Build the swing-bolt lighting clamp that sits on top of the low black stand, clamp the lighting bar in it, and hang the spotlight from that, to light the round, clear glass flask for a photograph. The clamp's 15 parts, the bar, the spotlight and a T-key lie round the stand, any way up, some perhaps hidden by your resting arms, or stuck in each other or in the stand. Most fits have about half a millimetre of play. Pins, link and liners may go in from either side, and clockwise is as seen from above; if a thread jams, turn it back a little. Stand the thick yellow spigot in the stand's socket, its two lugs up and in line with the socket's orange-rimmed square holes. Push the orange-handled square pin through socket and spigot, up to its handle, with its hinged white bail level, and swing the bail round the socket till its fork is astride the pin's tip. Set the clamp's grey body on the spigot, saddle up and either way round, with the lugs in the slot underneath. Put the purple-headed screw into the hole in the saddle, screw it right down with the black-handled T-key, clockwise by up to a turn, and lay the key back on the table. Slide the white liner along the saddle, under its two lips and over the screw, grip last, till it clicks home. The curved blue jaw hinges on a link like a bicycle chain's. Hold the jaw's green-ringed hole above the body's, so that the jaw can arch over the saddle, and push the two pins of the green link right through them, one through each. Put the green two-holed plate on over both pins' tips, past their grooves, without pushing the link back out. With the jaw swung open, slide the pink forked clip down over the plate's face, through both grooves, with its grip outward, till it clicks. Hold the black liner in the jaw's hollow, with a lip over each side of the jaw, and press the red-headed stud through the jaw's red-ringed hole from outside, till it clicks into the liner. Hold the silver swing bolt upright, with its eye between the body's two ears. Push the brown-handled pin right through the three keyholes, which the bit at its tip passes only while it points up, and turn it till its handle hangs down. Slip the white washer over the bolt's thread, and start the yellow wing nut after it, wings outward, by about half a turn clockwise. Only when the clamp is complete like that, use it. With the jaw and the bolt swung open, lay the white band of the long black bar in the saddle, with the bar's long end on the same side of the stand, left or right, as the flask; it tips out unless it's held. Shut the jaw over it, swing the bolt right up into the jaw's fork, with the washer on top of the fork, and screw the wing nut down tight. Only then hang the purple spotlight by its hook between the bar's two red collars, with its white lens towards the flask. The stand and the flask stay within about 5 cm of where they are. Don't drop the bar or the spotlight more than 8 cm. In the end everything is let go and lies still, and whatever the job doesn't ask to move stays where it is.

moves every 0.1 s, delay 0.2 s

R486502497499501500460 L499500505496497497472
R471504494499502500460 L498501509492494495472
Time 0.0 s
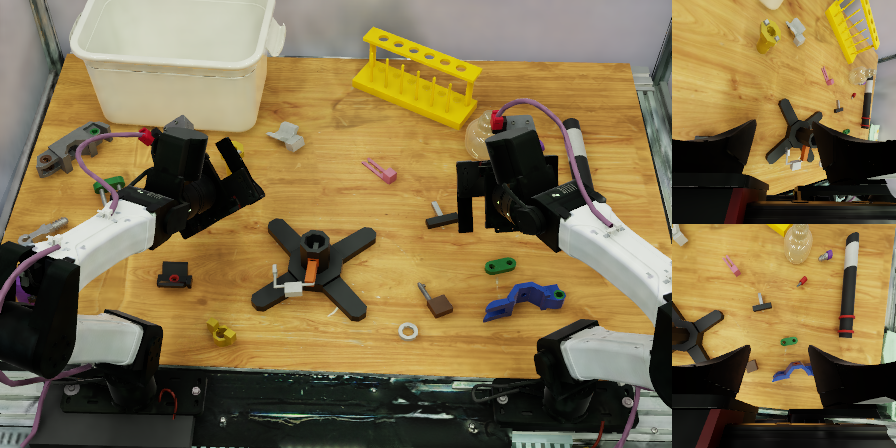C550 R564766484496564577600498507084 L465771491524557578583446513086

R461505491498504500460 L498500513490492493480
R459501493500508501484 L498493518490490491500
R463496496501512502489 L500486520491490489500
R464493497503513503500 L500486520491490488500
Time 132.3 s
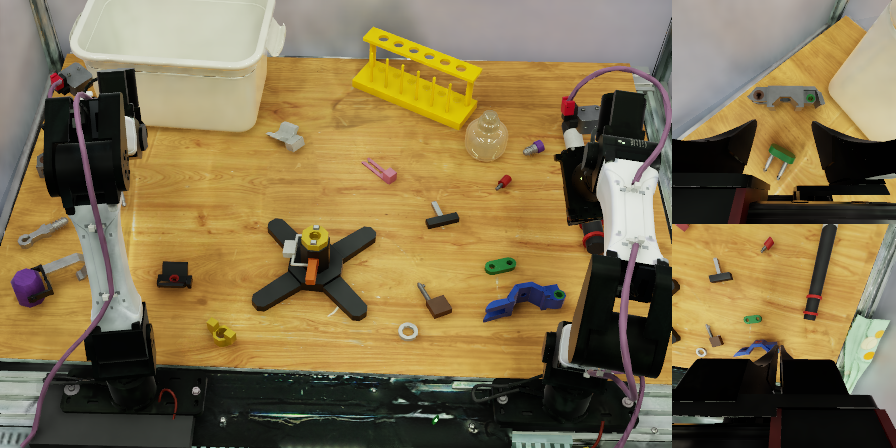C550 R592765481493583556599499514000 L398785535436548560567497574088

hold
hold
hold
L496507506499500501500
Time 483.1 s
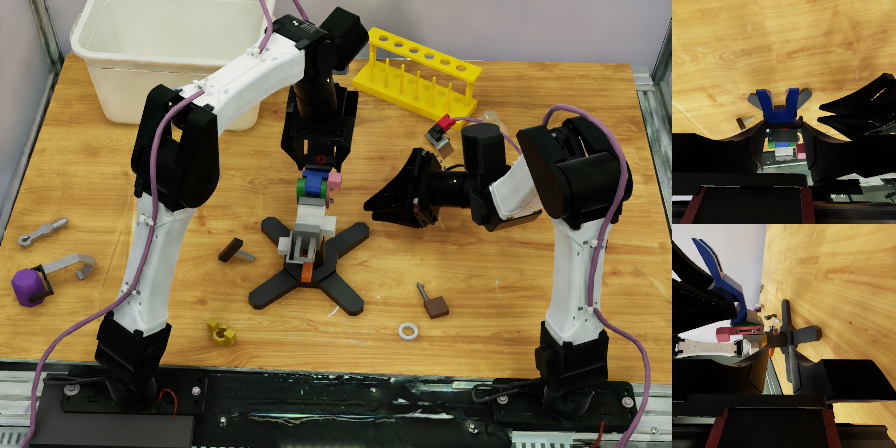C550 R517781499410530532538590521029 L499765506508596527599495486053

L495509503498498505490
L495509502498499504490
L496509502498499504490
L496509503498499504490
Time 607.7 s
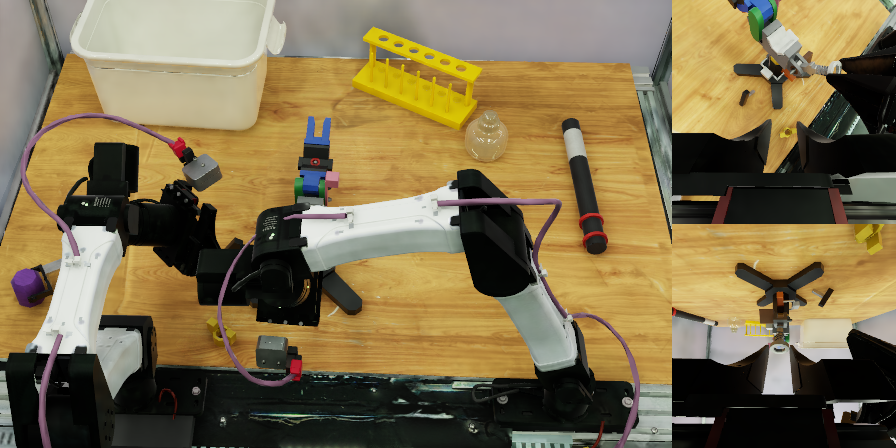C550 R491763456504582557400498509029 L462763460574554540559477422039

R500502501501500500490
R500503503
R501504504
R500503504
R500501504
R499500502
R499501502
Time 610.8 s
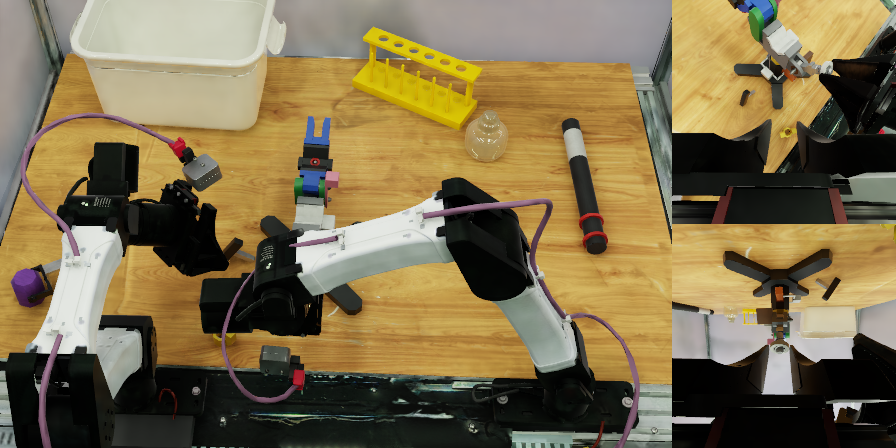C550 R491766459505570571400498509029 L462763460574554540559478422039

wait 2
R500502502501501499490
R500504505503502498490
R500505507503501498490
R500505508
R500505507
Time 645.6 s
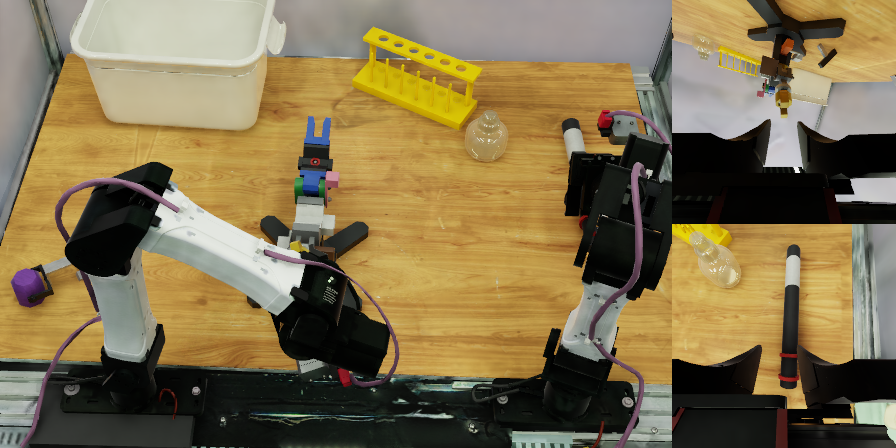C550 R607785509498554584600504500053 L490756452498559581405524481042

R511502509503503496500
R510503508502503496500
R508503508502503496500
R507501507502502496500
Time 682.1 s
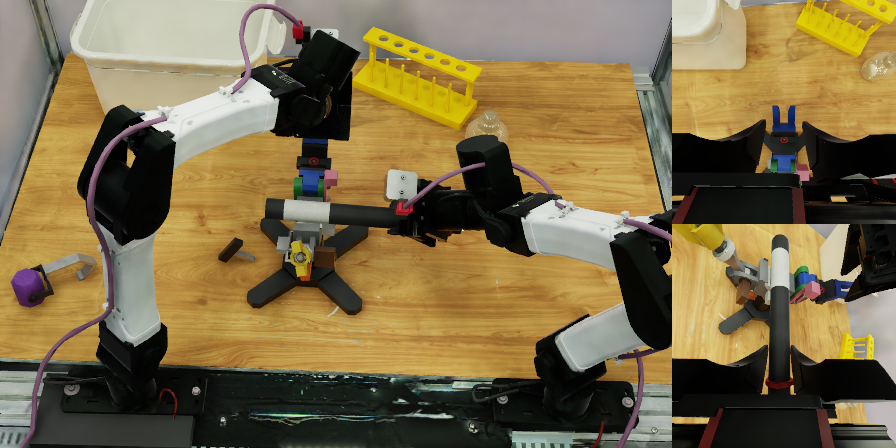C550 R523768481416542534509450586032 L497756517506563577600498493058

L503508512
L504506510
L504505510
L504505510
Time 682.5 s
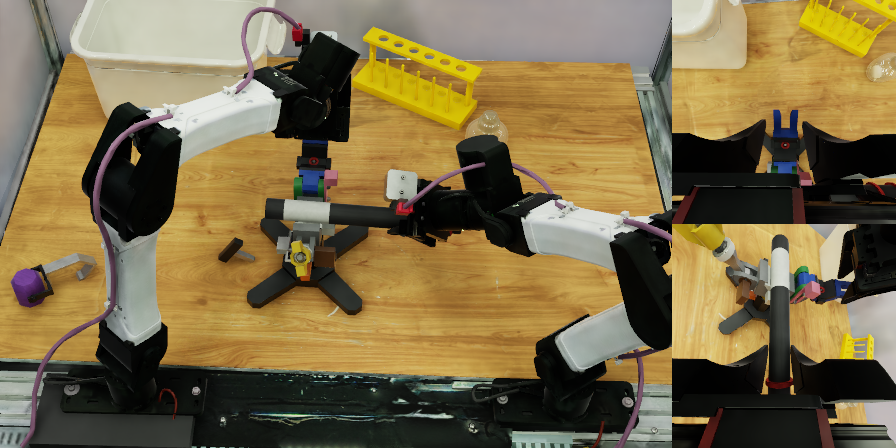C550 R523768481416542534509450586032 L496758519505564577600499494058

L504505512
L504505511
L505503508501503499500
L506500506501503498500
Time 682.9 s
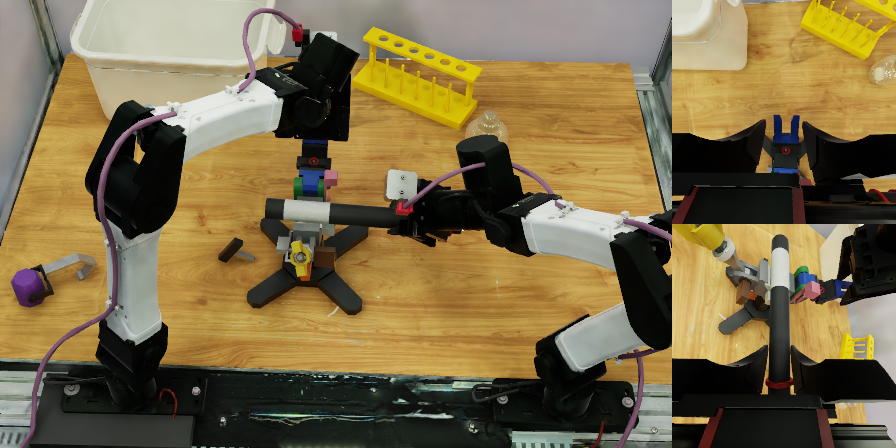C550 R523768481416542534509450586032 L496760521504564577600500495058

L506499505501503498500
L506499504501503498500
L506500503500503498500
L505500503
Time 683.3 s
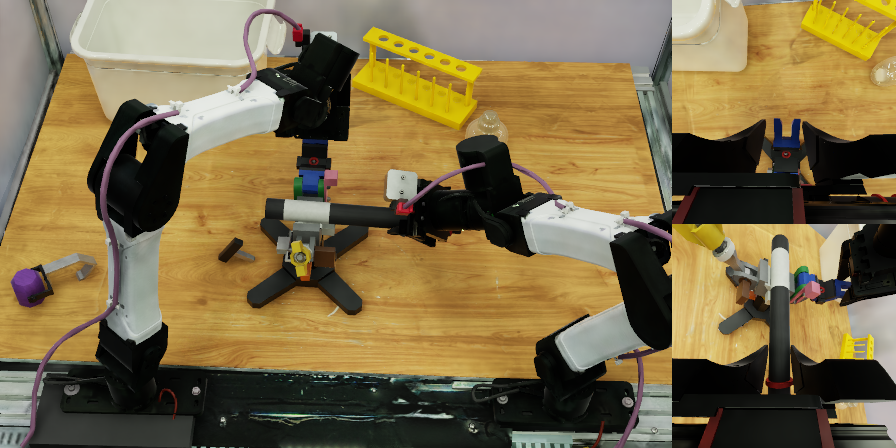C550 R523768481416542534509450586032 L496760521505563577600499495058

L503501502
L501501502
L501499501
hold
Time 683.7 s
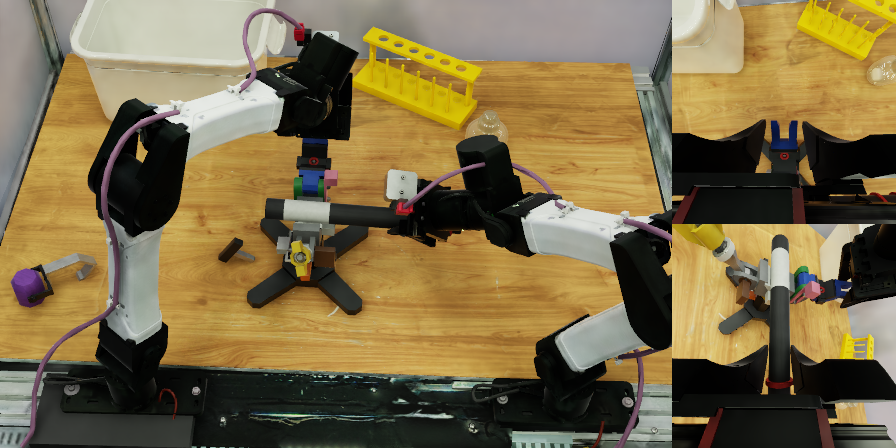C550 R523768481416542534509450586032 L497760522507563577600498492058

L500499500501500500494
L500499500501500500494
L500499500501500500488
L500500499500500501488
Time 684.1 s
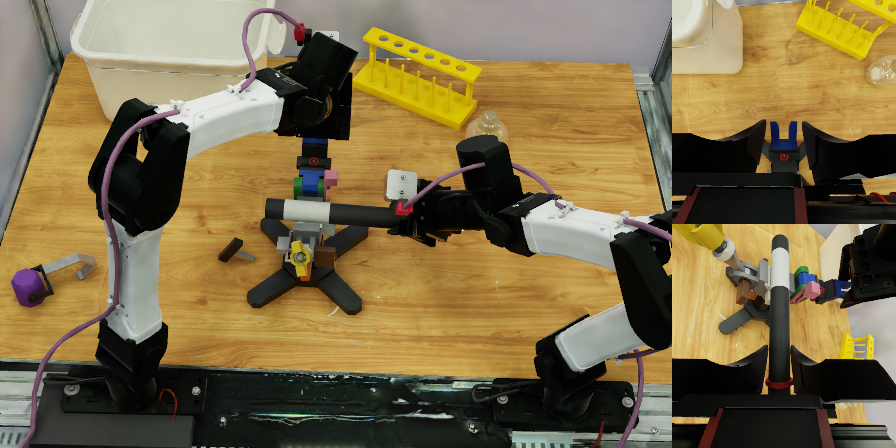C550 R523768481416542534509450586032 L497760522508563577600498492053

L499500499500499501488
L499500499500499501488
L499500499500499501488
L499500499500499501488
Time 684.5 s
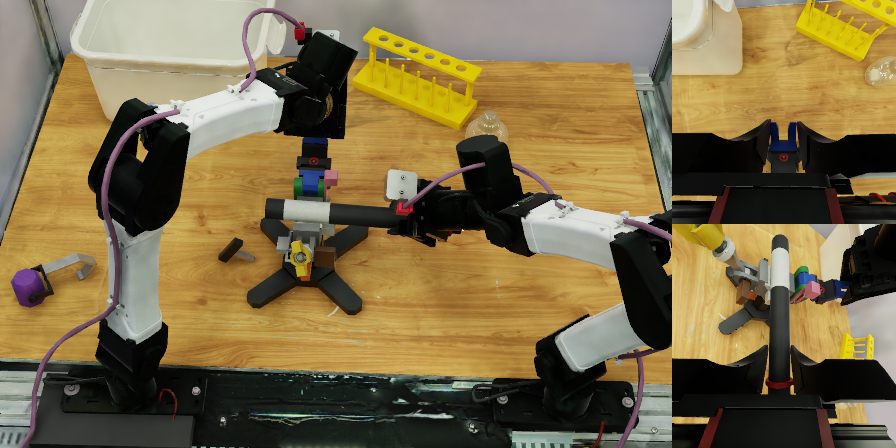C550 R523768481416542534509450586032 L497760522508563578600497492037

L499500499500499501488
L499500499500499501494
L499500499500499501494
L499500499500499501494
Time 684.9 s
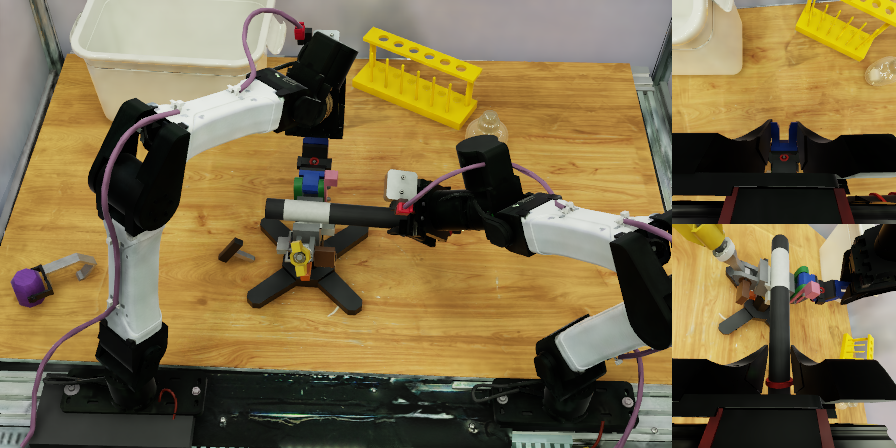C550 R523768481416542534509450586032 L497760522508563578600498492036

L498500500500499500504
hold
hold
hold
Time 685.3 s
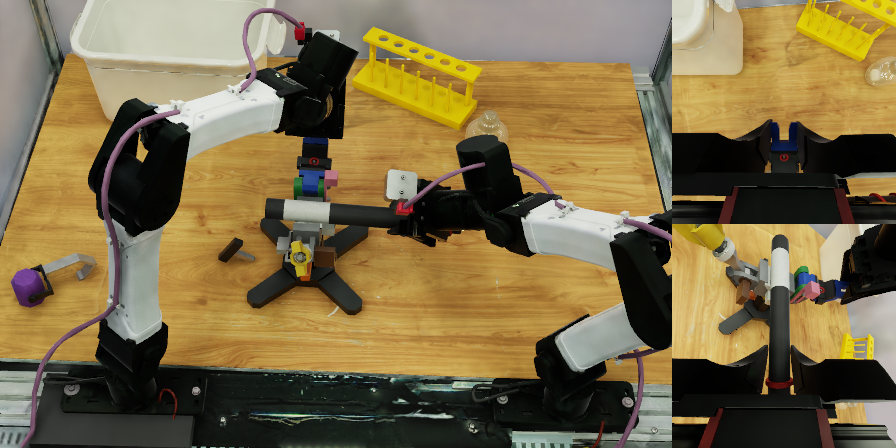C550 R523768481416542534509450586032 L497760522507563578600498492036

L500489493498500501500
L500478488496500501500
L500469481494501501500
L501462477494501499500
L501462472494501498500
L499462467494501498500
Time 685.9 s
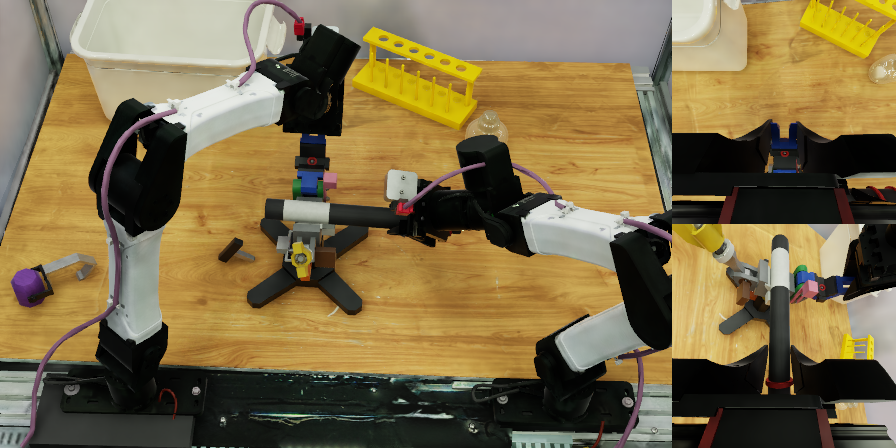C550 R523768481416542533509450586032 L496755520504566575600501494036

L498465461493501498500
L497466455492502497500
L496471449491502497500
L495477446490502497500
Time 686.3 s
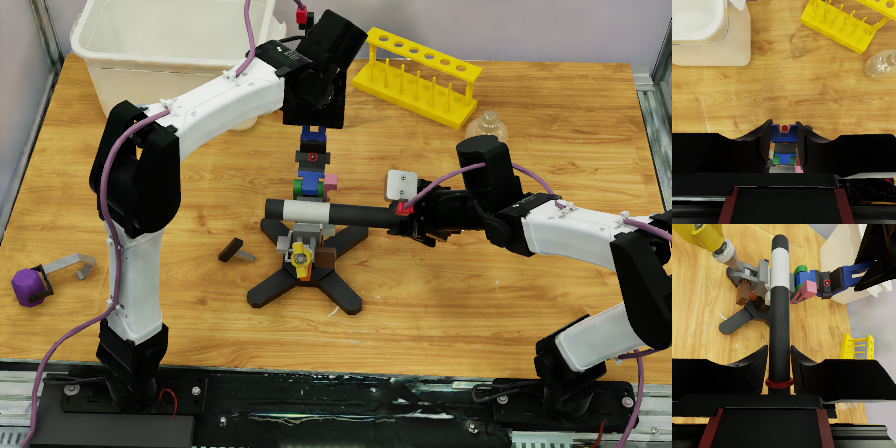C550 R523768481416542533509450586032 L496748514503569573600502495036

L495485444490502497500
L495492443488502498500
L494500442487502498500
L494507442487502498500
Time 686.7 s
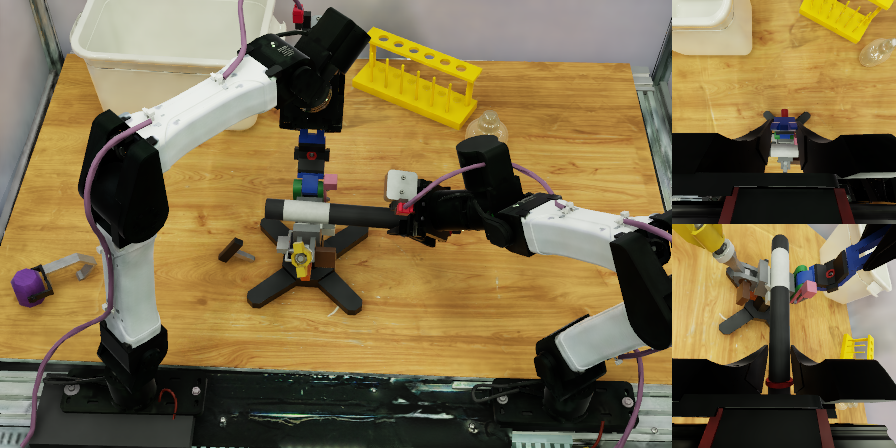C550 R523768481416542533509450586032 L496741503503571571600501495036

L494515442486502499500
L494522442485502499500
L496529445484502499500
L496535447483501499500
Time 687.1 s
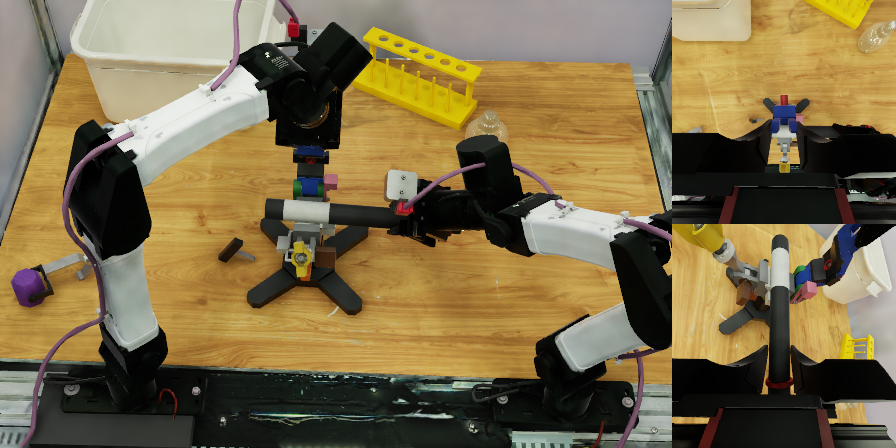C550 R523768481416542533509450586032 L495741492504573569600500494036

L496542450482501500500
L497547453481502501500
L498543463482502501500
L498544469483501502500
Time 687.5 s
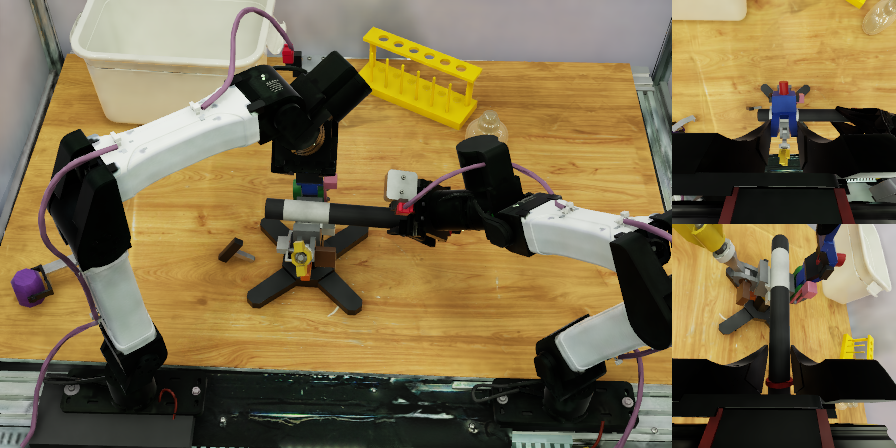C550 R523768481416542533509450586032 L494747480505576565600499494036

L499539474485501501500
L500536476486501501500
L500530479488501500500
L500525482490501500500
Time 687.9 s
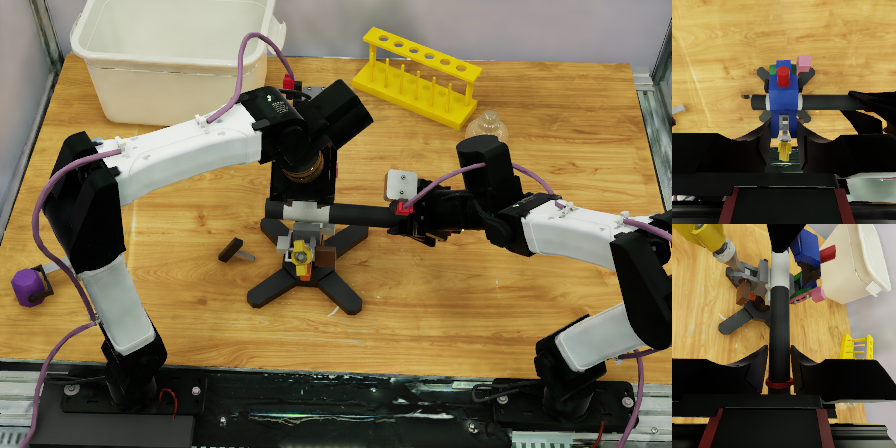C550 R523768481416542534509450586032 L493755476504581558600500494036

L500523483491501500500
L500521485491501499500
L500520485491501499500
L500519485491501499500
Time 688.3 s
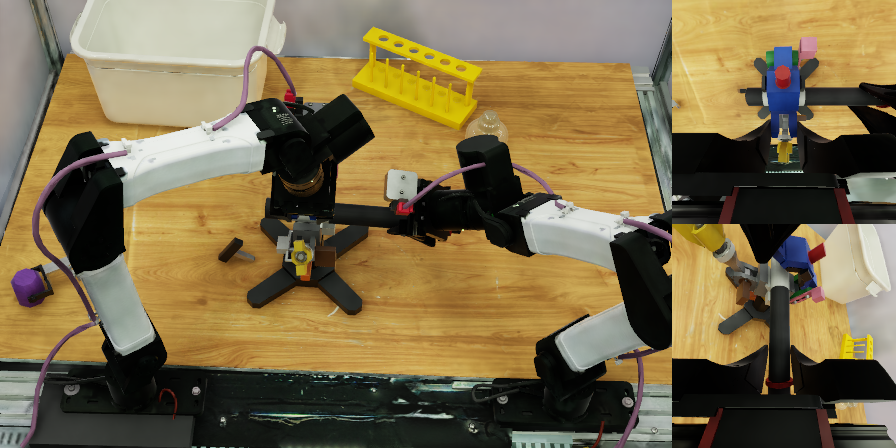C550 R523768481416542534509450586032 L493759474503583556600500494036

L501519484492501499500
L501516485492501499500
L500514487493501499500
L500511488493501499500
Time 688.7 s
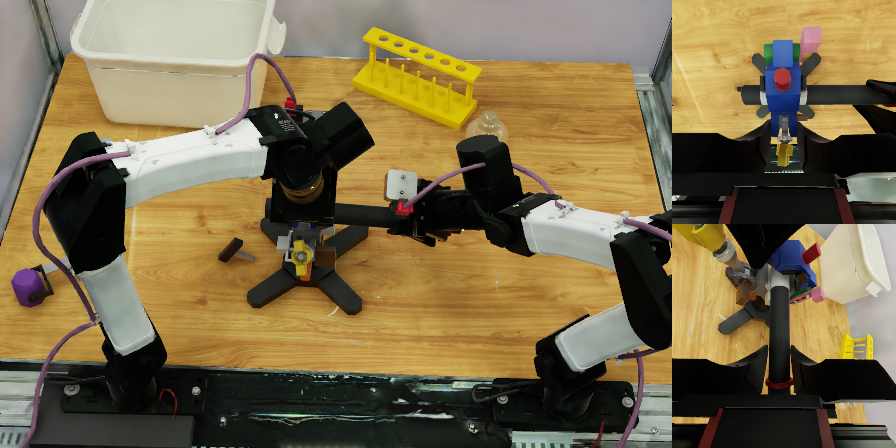C550 R523768481416542534509450586032 L493762473503584555600500494036

L500510488493501499500
L500510488493501499500
L500509488493501499500
L499509489494501500500
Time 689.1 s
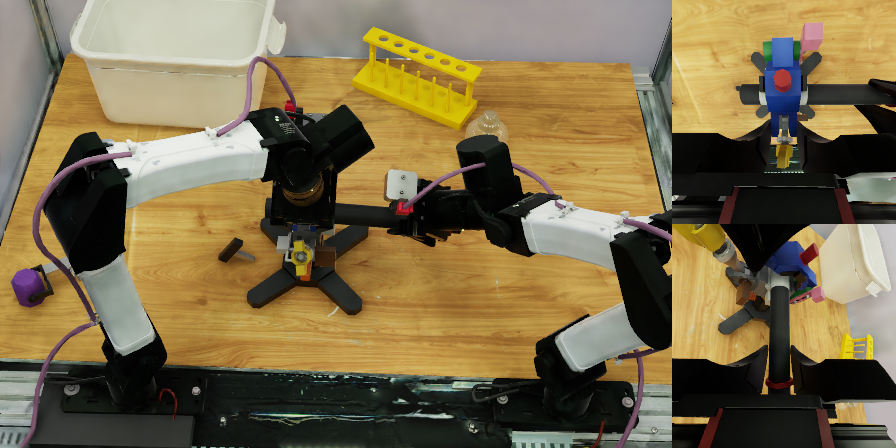C550 R523768481416542534509450586032 L493762473503584555600500494036

L499506490494501500500
L499504491495501500500
L499503493496501500500
L500502495497501500500
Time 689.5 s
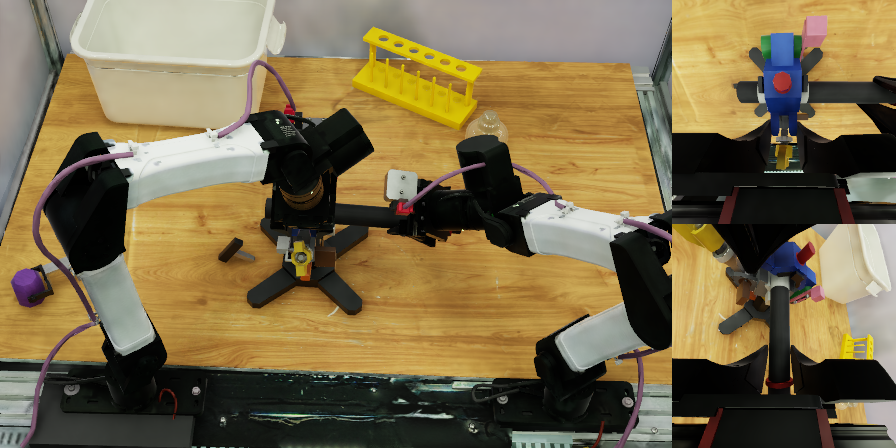C550 R523768481416542534509450586032 L493764472504585552600499495036

L500501496
hold
hold
hold
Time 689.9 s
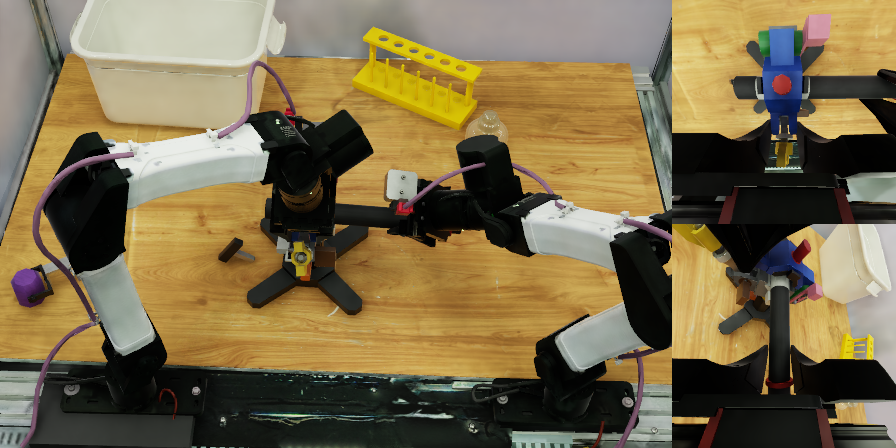C550 R523768481416542534509450586032 L493764470504587549600499494036

L500499502
L500499502
L500499502
L500499502
L500499502
L500499503
L500499503
L500499502
L500499502
L500499502
L500499502
L500499502
L500499502
L501502501
L501505500
L501506500
L501508500
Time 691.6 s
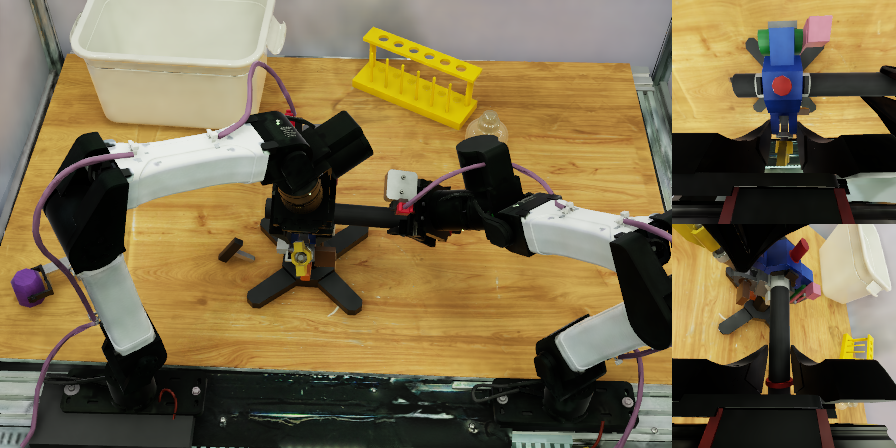C550 R523768481416542534509450586032 L493765470504587549600500493036

L501509500
L501507499
L501505499
L501503499
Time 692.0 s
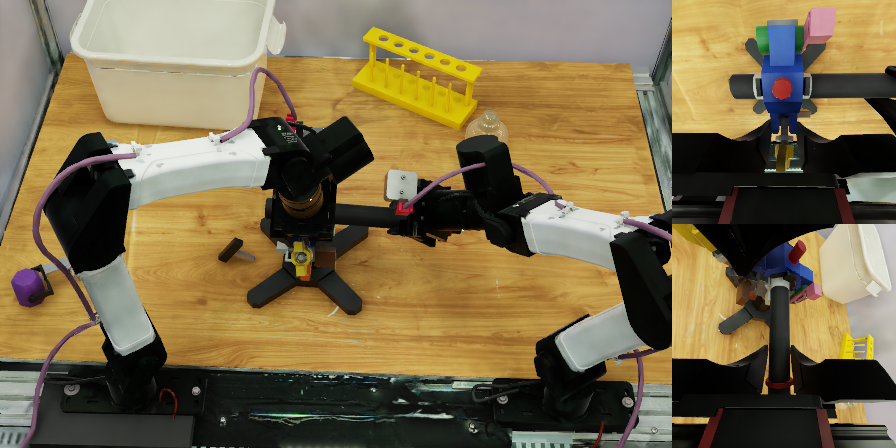C550 R523768481416542534509450586032 L493767470504587550600500493036

L501502499
L501502499
L501502499
L501502499
L501502499
L501502499498500500516
L501502499498500500516
L501501500499500500514
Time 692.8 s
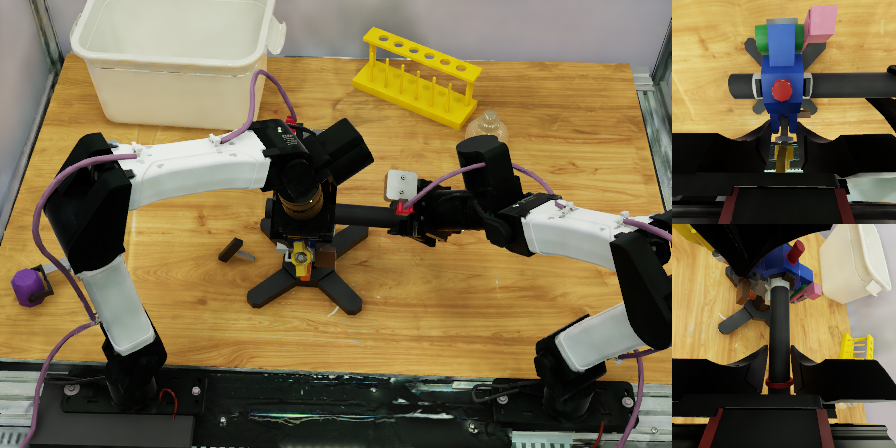C550 R523768481416542534509450586032 L493767469504587550600499493037

L501499502
L500498503
L500498503
L500498503
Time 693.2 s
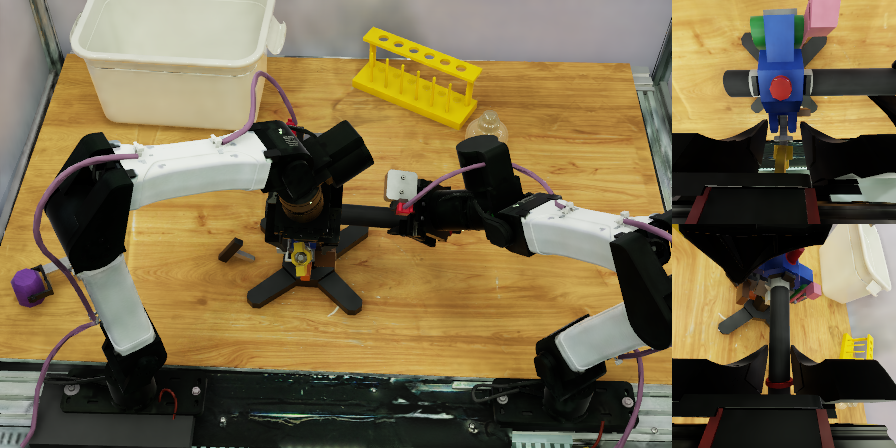C550 R523768481416542534509450586032 L493768469504588548600499493051

L501498502
L501497502
L500497502
L500497502
L500497502
L501497502
L501497502
L501497502
L501497502
L500497502
L500498501
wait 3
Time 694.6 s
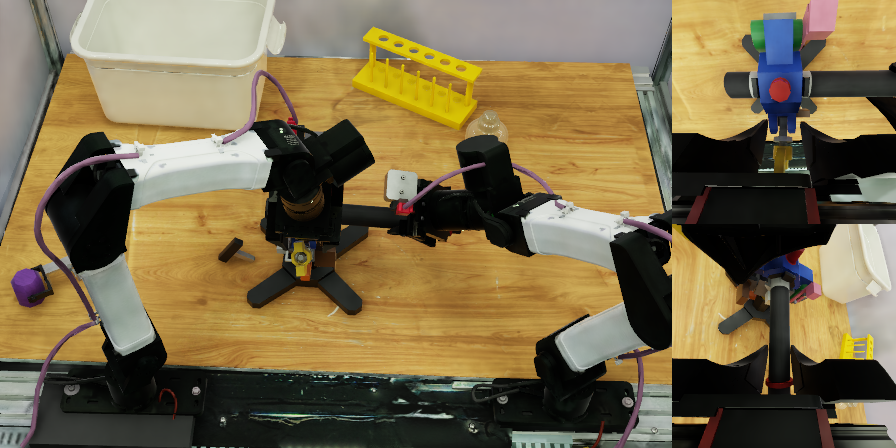C550 R523768481416542534509450586032 L493768469504587549600499493051

L499490495
L499481490
L498474483503499498500
L496472477505498497500
L493476473509495495500
L491479474512492493500
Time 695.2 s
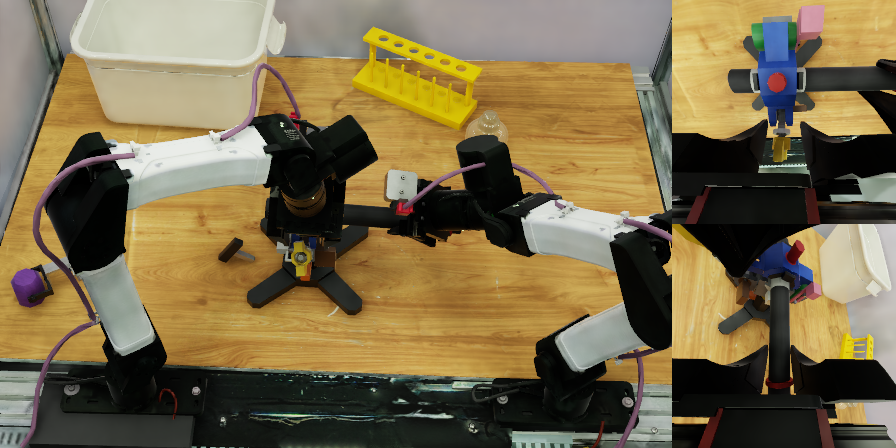C550 R523768481416542534509450586032 L494763466505586550600499491051

L491483476515490491500
L489490478516489492500
L487498486512490496500
L487502490512490497500
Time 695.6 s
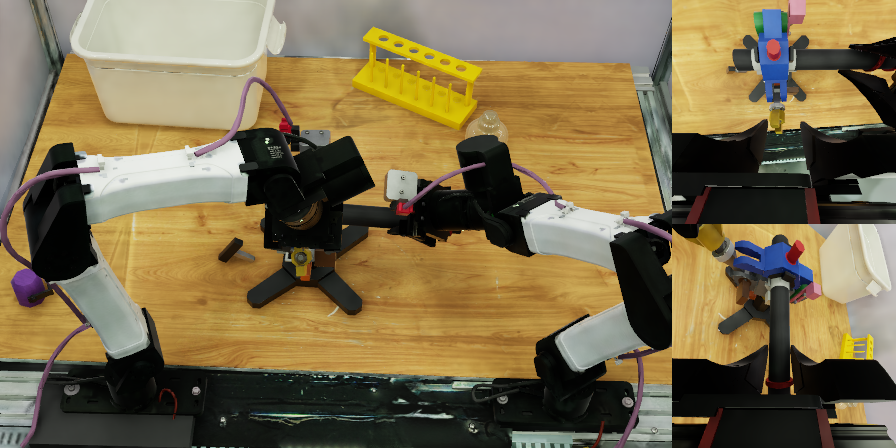C550 R523768481416542534509450586032 L495755456512578561599491493051

L488503493511490497500
L488504495509491497500
L490506499506493498500
L490509506504494499500
